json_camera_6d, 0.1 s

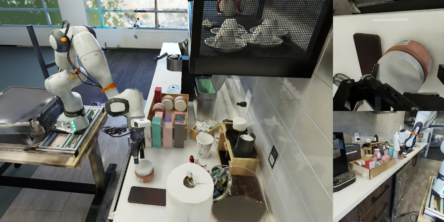R -129 241 1055, 7 100 6, 18 -7 98, 87. Camera 862, 0 -83 -55
{"arm": {"position": [-0.129, 0.241, 1.055], "rotation": [-0.981, 0.060, 0.183, 0.179, -0.068, 0.982], "gripper": 0.087}}

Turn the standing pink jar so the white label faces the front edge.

{"arm": {"position": [-0.134, 0.231, 1.048], "rotation": [-0.947, -0.055, 0.315, 0.320, -0.198, 0.927], "gripper": 0.087}}
